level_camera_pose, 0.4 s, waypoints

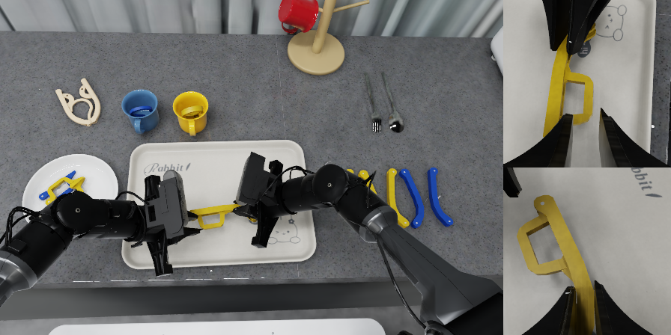R 18 680 263, -66 74 13, 22 2 98, 12. L -72 654 218, 65 72 23, 21 12 -97, 21. Camera 745, 5 89 46, 100 -6 0
R505670316434574513522502598012 L482663304565572523521512403021

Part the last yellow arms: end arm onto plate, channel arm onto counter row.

R505670316434574513522502598000 L486664306569569520524504403021
